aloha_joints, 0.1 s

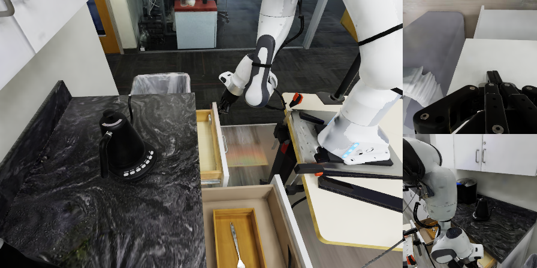R joints -47 49 5 -136 -18 206 -34, 423 -286 130, 35 -10 -93, -8 99 -14, 1. Camera 451 528 847, 5 -67 -74, -100 -8 0
[-0.817, 0.855, 0.093, -2.374, -0.306, 3.593, -0.587, 0.01]

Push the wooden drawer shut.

[-0.763, 0.982, 0.133, -2.233, -0.251, 3.715, -0.559, 0.01]
